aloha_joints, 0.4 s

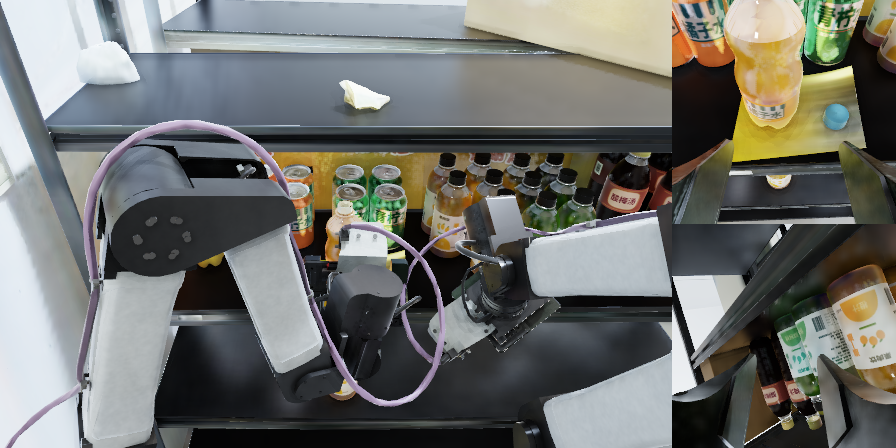R joints 9 66 23 -14 23 -117, 277 -278 362, 56 -29 -77, 76 56 34, 50. L joints -64 110 30 66 -61 -12, 289 -30 364, 99 -4 -12, -4 -100 -1, 85. Camera -243 1 862, 81 -1 -59, -1 -100 0
[-1.117, 1.916, 0.524, 1.149, -1.068, -0.201, 0.97, 0.165, 1.152, 0.396, -0.239, 0.393, -2.043, 0.57]

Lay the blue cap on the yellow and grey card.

[-1.126, 1.891, 0.501, 1.133, -1.074, -0.208, 0.98, 0.165, 1.152, 0.396, -0.239, 0.393, -2.043, 0.58]
